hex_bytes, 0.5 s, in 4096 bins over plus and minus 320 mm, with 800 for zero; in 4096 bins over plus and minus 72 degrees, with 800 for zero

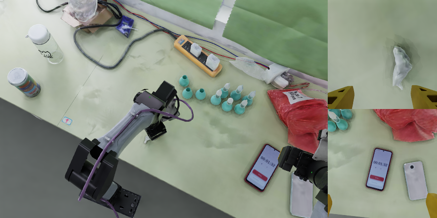R 378 757 115, 14 89 43, 94 2 -35, 93. L -44 973 274, -4 100 5, 51 6 -86, 55. Camera 1049, 0 94 33, 100 0 0

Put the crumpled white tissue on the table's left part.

8008008008008008000008018058027FB7F9802691
